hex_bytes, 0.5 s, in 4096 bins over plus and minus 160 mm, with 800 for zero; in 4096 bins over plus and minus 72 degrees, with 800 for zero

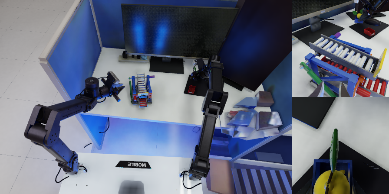R 363 882 770, -22 82 52, 93 1 37, 37. L -110 758 581, 76 28 58, 60 3 -80, 16. Camera 946, 2 83 56, 100 -3 0

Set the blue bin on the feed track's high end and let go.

8187ED7F87FC805802B94800800800800800800CFF
